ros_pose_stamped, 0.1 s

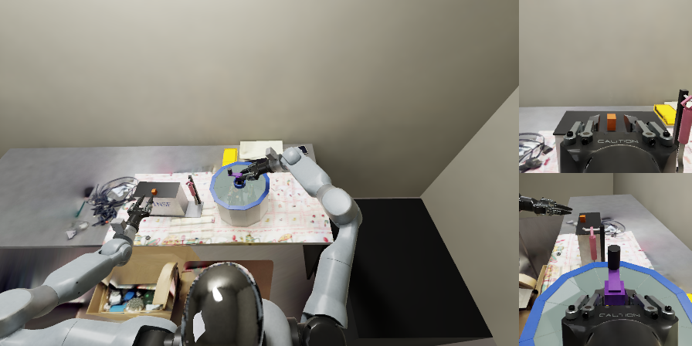R 689 14 249, 15 83 -53, 98 -18 0, 30. L 603 439 240, 98 -9 -20, -9 -100 0, 39. Camera -51 -62 1164, 64 -2 -77, -5 -100 -2
right_pose: {position: {x: 0.6889, y: 0.0139, z: 0.2495}, orientation: {x: -0.673, y: -0.560, z: -0.370, w: 0.311}}
right_gripper: {position: 0.0300}
left_pose: {position: {x: 0.6029, y: 0.4389, z: 0.2401}, orientation: {x: 0.774, y: -0.035, z: 0.631, w: 0.031}}
left_gripper: {position: 0.0392}

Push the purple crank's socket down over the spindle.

right_pose: {position: {x: 0.6894, y: 0.0135, z: 0.2429}, orientation: {x: -0.673, y: -0.561, z: -0.371, w: 0.309}}
right_gripper: {position: 0.0000}
left_pose: {position: {x: 0.6029, y: 0.4391, z: 0.2401}, orientation: {x: 0.774, y: -0.035, z: 0.631, w: 0.031}}
left_gripper: {position: 0.0401}
